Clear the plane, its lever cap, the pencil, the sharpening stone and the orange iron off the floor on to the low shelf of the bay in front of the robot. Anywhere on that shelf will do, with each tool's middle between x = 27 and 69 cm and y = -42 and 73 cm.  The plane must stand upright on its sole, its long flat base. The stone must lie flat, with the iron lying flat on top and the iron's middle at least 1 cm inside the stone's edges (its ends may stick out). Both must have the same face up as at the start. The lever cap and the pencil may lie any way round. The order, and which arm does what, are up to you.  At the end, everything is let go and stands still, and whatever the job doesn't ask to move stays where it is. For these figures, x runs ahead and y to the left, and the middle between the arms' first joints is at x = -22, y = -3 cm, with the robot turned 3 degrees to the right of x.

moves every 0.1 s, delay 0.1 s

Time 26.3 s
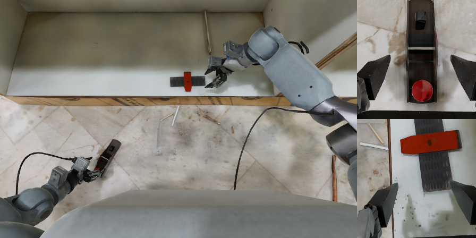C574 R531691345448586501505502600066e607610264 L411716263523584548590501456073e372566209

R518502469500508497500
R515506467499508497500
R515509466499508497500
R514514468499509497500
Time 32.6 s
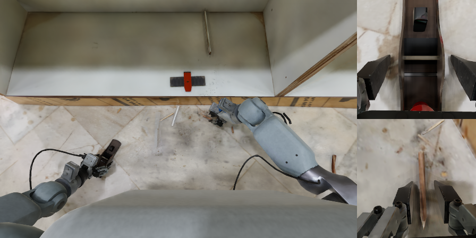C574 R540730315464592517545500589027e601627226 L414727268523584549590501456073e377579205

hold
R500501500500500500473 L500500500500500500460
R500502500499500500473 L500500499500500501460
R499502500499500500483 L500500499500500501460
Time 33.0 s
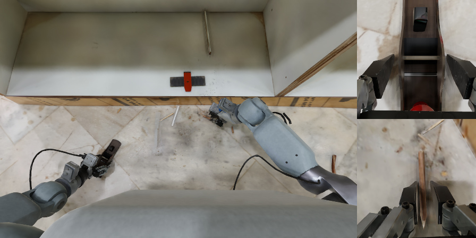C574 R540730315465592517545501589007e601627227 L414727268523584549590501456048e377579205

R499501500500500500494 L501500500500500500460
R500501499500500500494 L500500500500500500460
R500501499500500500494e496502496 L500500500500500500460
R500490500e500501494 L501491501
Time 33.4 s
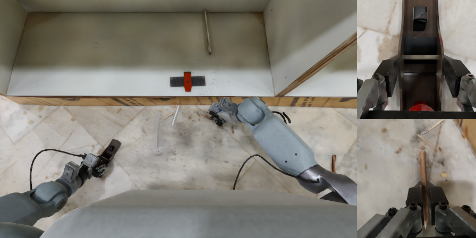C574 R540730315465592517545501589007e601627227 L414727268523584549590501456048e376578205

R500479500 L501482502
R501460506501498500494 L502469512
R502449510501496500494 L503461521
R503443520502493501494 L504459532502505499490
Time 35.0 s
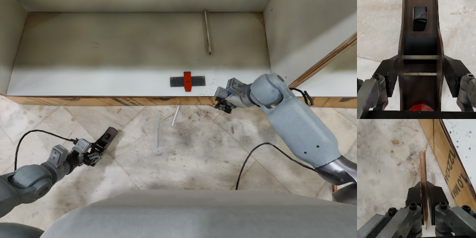C574 R541703321463592513535501594007e610621232 L414708279527584547586501450048e371562214

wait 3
R501493506500498500494 L500492512499503500490
R503485512500496500494 L500485525499506500490
R505482517500496500494 L498479537502507501490
R506485517500496499494 L499481537502508501490
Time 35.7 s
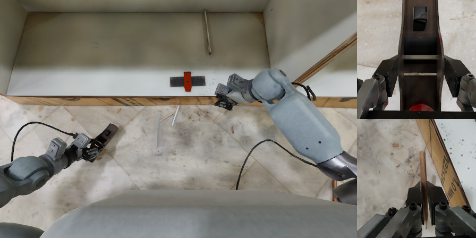C574 R541699324462592512532501595007e610620236 L414704285529585545583500445048e371560215

R506487518500496499494e497498516 L500484534500509500490
R507487519500496499494e496499516 L497485536501509500490
R505489521500496501494 L494487539501508500490
R506491523500496500494 L496489538501508500490
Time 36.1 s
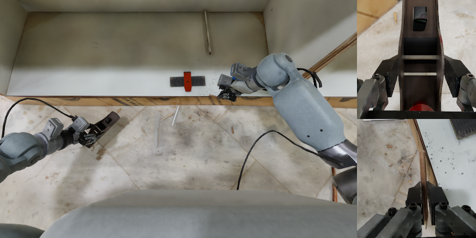C574 R543694330462592509525501597007e610619243 L415698298535585540575500434048e371561217

R507493522500497500494 L496489539501508500490
R506496522500496500494 L495490540501508501490
R507500522500496500494 L495491542501508501490
R506501522500497500494 L496491541502508500490
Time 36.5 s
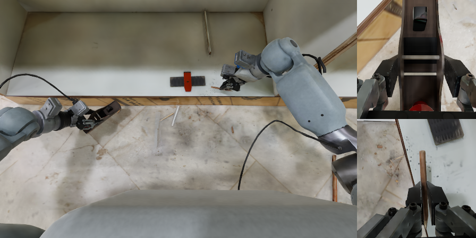C574 R546691339461592507519500598007e609617251 L415695312540585534565500424048e373571218

R506504521499497500494 L496492542502507499490
R506507521499497499494e496489525 L495495540501507500490e513534520
R507509521499497499494e497488524 L496496540500507500490
R507510517 L496496541500506500490
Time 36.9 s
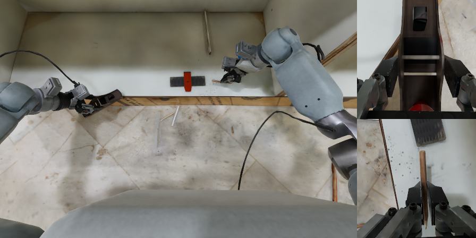C574 R547692348461592505514501599007e606614259 L416692326544585529554501416048e377583225

R506512514500499500494 L495497543501506500490
R503512511 L496499540501506499490
R504512509 L496503537501505499490
R502510507e498494510 L495506532500503500490
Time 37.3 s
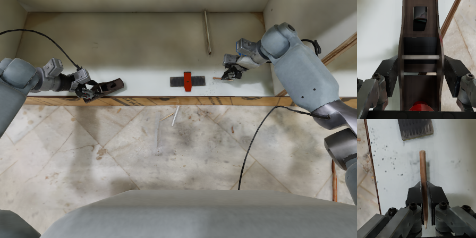C574 R549696353461592504512500599007e604612265 L416692341548584525545501410048e384592238

R502509504e500494509 L496506526500502500490
R504507503 L497504519500502500490
R504506502 L497506514
R501506502 L498507511
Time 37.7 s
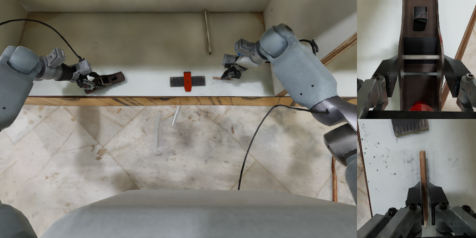C574 R550699355461592504512501599007e603611267 L414694351548584523540502409048e390597249

R500505502 L500508508
R500504501 L500506507
R501503501 L499504505
R500504501 L499505504
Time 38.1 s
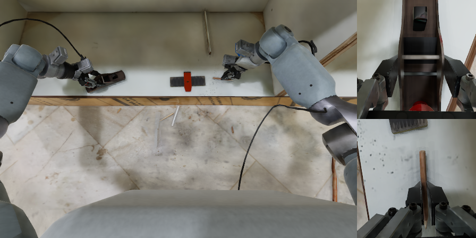C574 R550701355461592504512501599007e603611267 L415697353549584523541501409048e392598253

R500505501e501496505 L500507503
R500505501e501495505 L501508502
R503503501 L500505502
R503502501 L499501502
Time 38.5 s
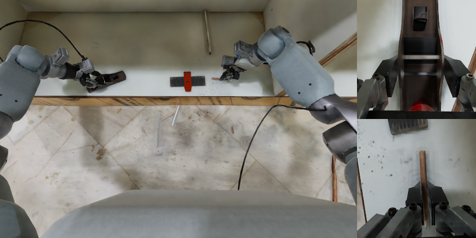C574 R549702355461592504512501599007e603610268 L415699354549584522541501409048e394599255

R502501501 L499500502
hold
hold
hold
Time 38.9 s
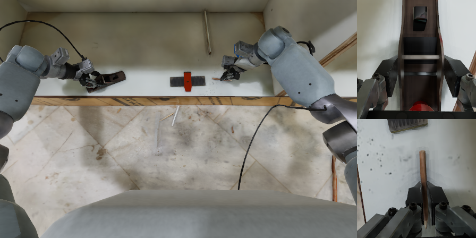C574 R549703355461592504512501599007e603610268 L414699354548584523541501409048e394599255

hold
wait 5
R500500500500499500540 L500500500500500500522
R500500500500499500540 L500500500500500500522
R500500500500500500537 L500500500500500500520
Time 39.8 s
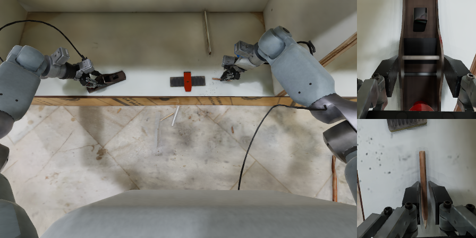C574 R550703356461592504512500599023e603610269 L414699355549584523541501409056e394599255

R500500499500500500518 L500502497499500500507
R500500499500500500506 L500502497
L500502497
L500502498
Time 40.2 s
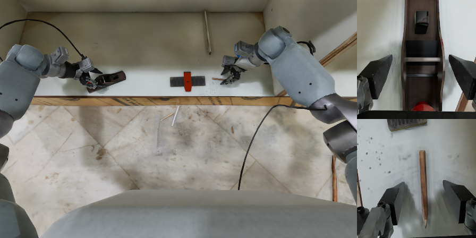C574 R550703355461592504512500599050e603610268 L414699355549584523541501409069e394599255

hold
hold
R501490495 L495493498
R501480489 L491485496
R505471478 L485472495
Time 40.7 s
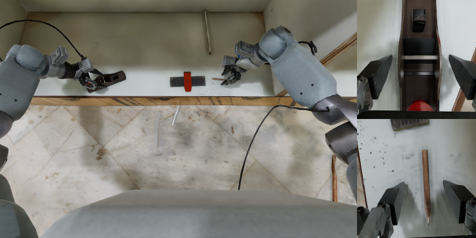C574 R551700354461592504512501599050e605610266 L413698354549584522541500409069e393598255

R508467468 L484464494
R513475465 L486465495
R511482467 L490469496
R512486467500500500500e528487475 L493472496
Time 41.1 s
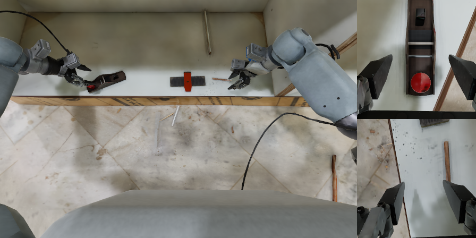C574 R556690340461592504513501599050e618607256 L406684351549584522541500409069e387592249

R507491481e518489487 L496482499
R509495481 L499493500
R511495473 L503499500
R518495467 L502499500
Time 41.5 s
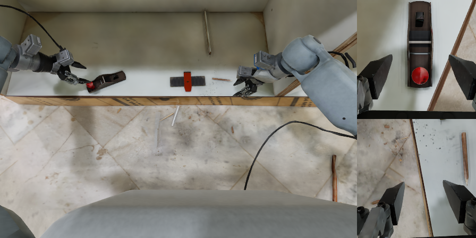C574 R560687332461592504513501599050e625603248 L405680350549584523541501409069e385590248

R509495480
R509497479
R512497474500501500500
R518499467
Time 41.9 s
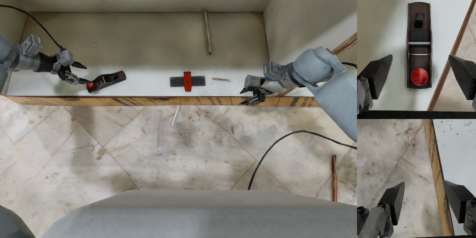C574 R566685323461592505513501599050e631599240 L405680350549584523541501409069e385589247

R509498480 Le497494501
R510499480 Le497494501
R513499475
R518501467
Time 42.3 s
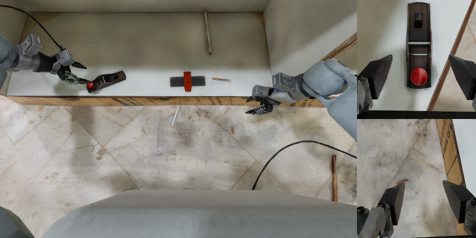C574 R572685311462592505514501599050e638592230 L405679350549584523541501409069e384588248

R509500479
R509501479
R513501474501501500500
R518503466
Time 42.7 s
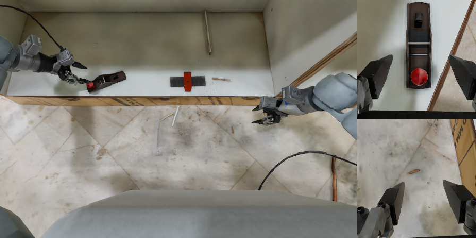C574 R578685302462592506515500599050e642584223 L405680350549584523541501409069e384588248

R509502477
R509502478
R512502474
R518505466499500499500
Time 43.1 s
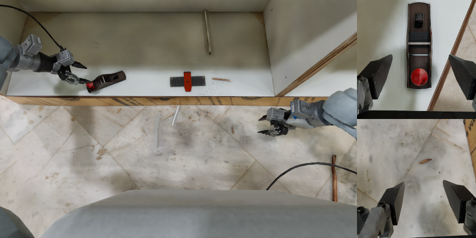C574 R582686293462592506515500599050e646574218 L405680350549584523541501409069e384588248

R510503478
R509503478 Le498494501
R511504474 Le497494501
R517506464
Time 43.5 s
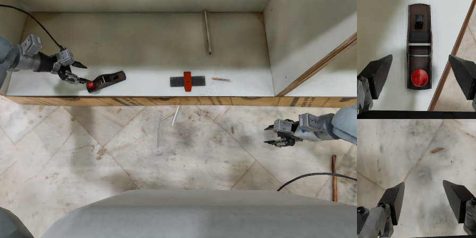C574 R588688282463593506516500599050e649560218 L405679350549584523541501409069e384587248

R510504475
R510505474499501499500
R511506472
R515508461
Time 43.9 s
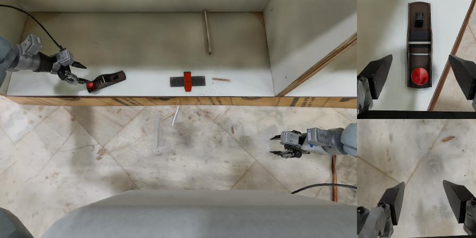C574 R592689274463593507517499599050e650549221 L405680350549584523541501409069e383587248

R508505475
R509505475
R510506472
R515509461
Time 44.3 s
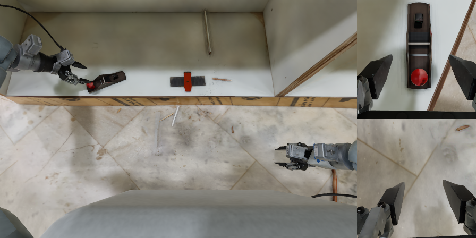C574 R597691262463593507517500599050e649541226 L405680350549584523541501409069e383587248

R510506475
R511506476499501499500
R512507473
R515510462
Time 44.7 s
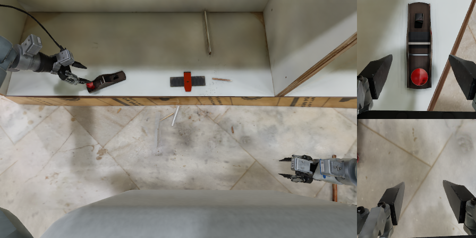C574 R601694251463593507518500598050e649538229 L405680350549584523541501409069e383587248

R510506476e499499507
R509506476e499500506
R509508473
R512510463499501500500
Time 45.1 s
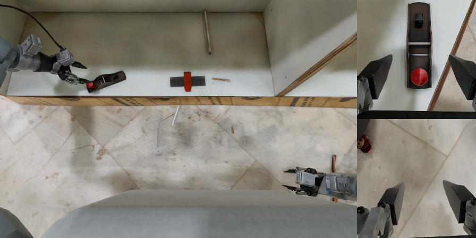C574 R604696243464593507518500598050e649538230 L405680350549584523541501409069e383586248

R508507475 Le498495501
R507507476 Le498495501
R507509472
R508512461
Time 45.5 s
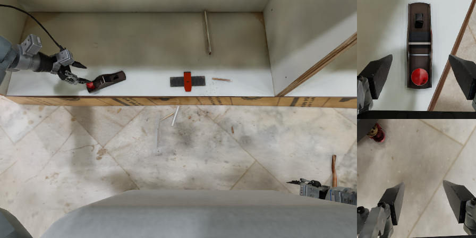C574 R607699232464593507518500598050e649540229 L405679350549584523541501409069e383585248

R506508475
R505507478499501499500
R504507478
R503508472
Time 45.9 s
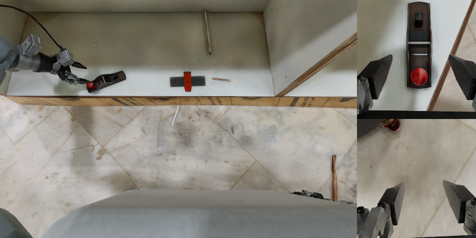C574 R610703220464593506519500598050e649544226 L405680350549584523541501409069e383585248

R503507478
R502505485
R501504487
R500504489
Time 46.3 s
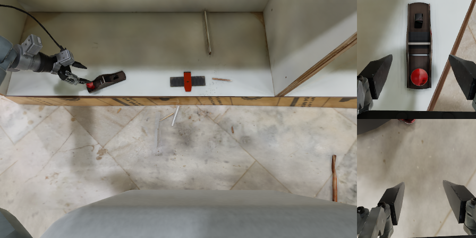C574 R610705214465593506519501598050e650546224 L406680350549584523541501409069e383585248

R500504489
R500503491
R500503491
R500503491
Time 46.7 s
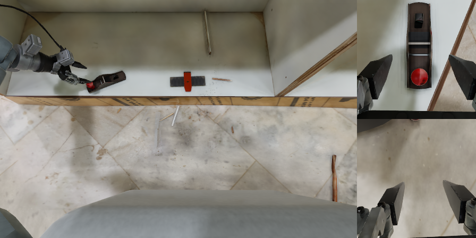C574 R610706211465593506519501598050e650548222 L405680350549584523541501409069e383585248

R500502491
R500501495
R500501497
hold
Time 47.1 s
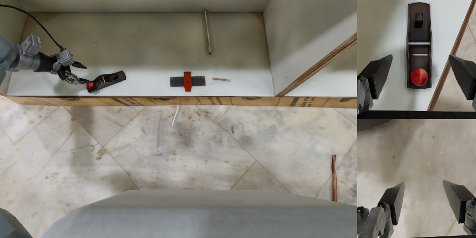C574 R611707209465593506519501598050e650549221 L405680350549584523541501409069e383585248

hold
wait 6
R491501508500498502500
R482503515500495505500
R474504525502491508500
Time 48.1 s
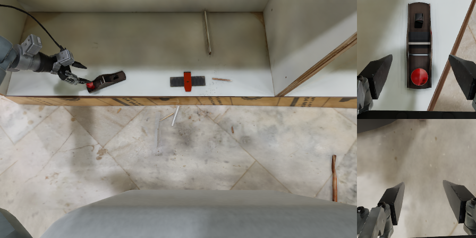C574 R607707210461592504515502599050e650550220 L405680350549584523541501409069e383585248

R474505526502490508500
R485504519501494505500
R487503517501495504500
R487503514501493505500
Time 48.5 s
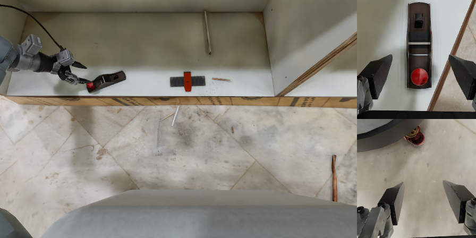C574 R600709216453588501505502600050e649553217 L405680350549584523541501409069e383585248

R486503517502494505500
R491503514501496503500
R494501509
R495501508501498501500
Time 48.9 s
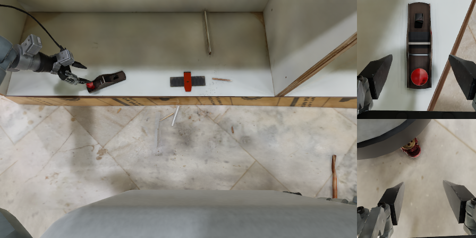C574 R595710221448586498498501600050e649557215 L405680350549584523541501409069e383585248

R495501506500498502500
R494501508
R496501508501498501500
R495501507
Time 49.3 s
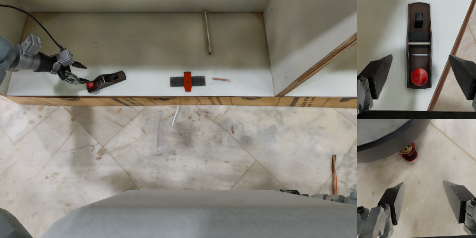C574 R592710223447584496495501600050e649558214 L405680350549584523541501409069e383585248

R494501507500498501500
R496501506
R499500505
hold
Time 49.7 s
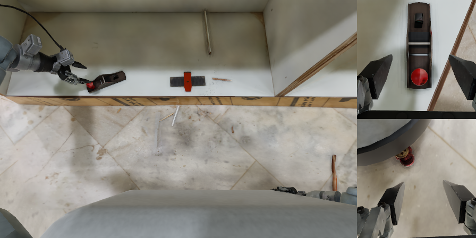C574 R591710224446584495493501600050e648561213 L405680350549584523541501409069e383585248

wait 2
R498510499500494502500
R495520497499488504500
R491524498499486505500
R490521499499484505500
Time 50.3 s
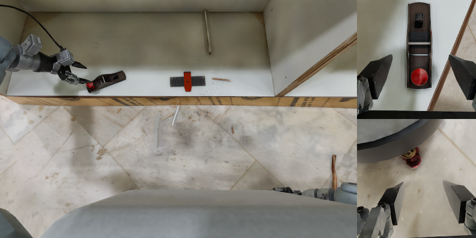C574 R588715222443581487481502598050e647567210 L405680350549584523541501409069e383585248

R487518497499483505500
R485517495499483505500
R484516494499485505500
R485514494499489504500
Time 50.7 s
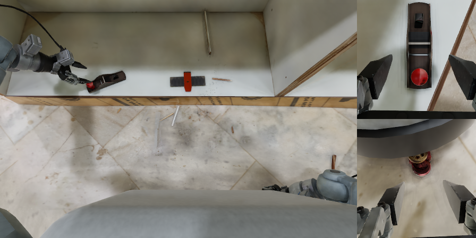C574 R582723219442576470455501589050e642582208 L405680350549584523541501409069e383585248

R488512495499491503500
R493507496499495501500
R494506498
R495506496
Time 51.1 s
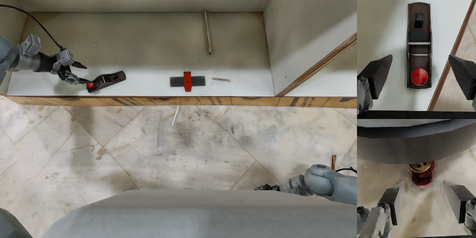C574 R578726218443574465448500585050e639589209 L405680350549584523541501409069e383585248

R493506496e499504505
R494505497e500502506
R497504498
R497504498
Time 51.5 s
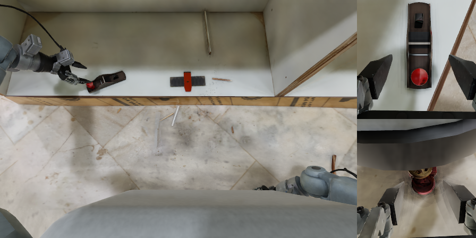C574 R576728217443574464448501585050e638590209 L405680350549584523541501409069e383585248

R495505498
R495505497
R497503499
Re501499504
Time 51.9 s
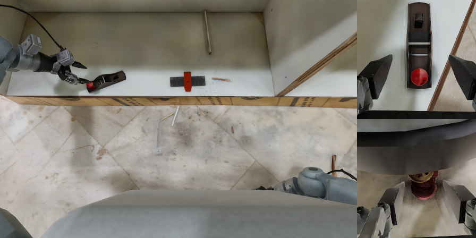C574 R574729216443574465448501585050e638592210 L405680350549584523541501409069e383585248

hold
hold
hold
hold
